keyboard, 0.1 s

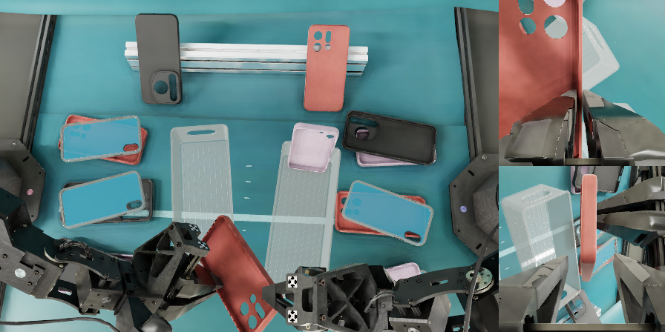R 31 518 -2, -72 69 2, -69 -72 2, 33. L -60 592 11, 72 69 -7, -54 49 -68, 3. Camera 790, -2 96 28, 100 2 0

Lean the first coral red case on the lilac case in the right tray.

R> a2 f2 L> x3
